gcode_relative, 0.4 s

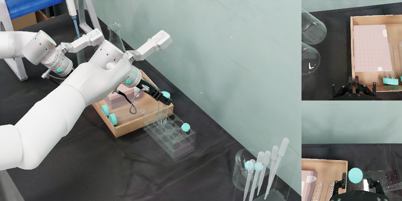R 716 -101 125, 65 -8 -75, -5 -100 6, 50. L 622 134 43, 57 -5 -82, -10 -99 -1, 7. Camera 80 -895 1035, 44 59 -67, 80 -60 0

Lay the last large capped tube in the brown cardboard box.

T1 G91 G1 X2.9 Y-0.1 Z-4.3 A0.0 B0.0 C0.0 S50.2
T2 G91 G1 X0.0 Y0.0 Z0.0 A0.0 B0.0 C0.0 S0.0
